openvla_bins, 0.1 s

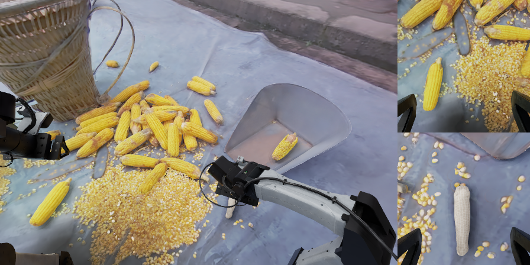R 138 206 746, 13 29 95, 94 25 -21, 92. L -446 57 620, -3 28 96, 100 1 3, 98. Camera 798, 2 -70 -72

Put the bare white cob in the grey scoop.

126 129 127 128 128 127 242 128 128 128 128 128 128 255
